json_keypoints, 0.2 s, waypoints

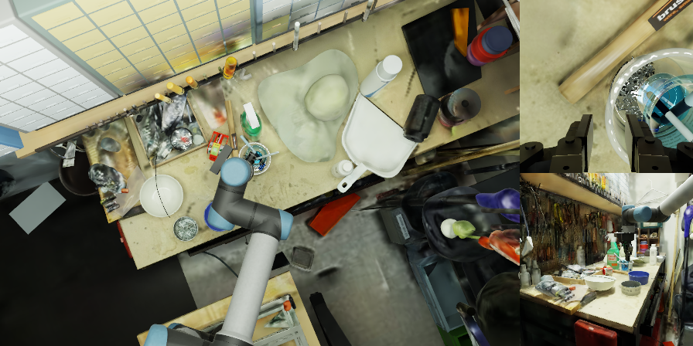R 532 -279 104, 5 -8 -100, 58 -81 9, 23. Camera 411 -288 1550, 7 -2 -100, -38 -93 0
{"arm": {"points": [526.2, -269.8, 223.0, 520.0, -261.5, 101.5, 544.9, -296.5, 105.5]}}

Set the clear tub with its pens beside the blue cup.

{"arm": {"points": [527.3, -269.8, 214.5, 521.2, -261.5, 93.0, 546.2, -296.7, 97.1]}}
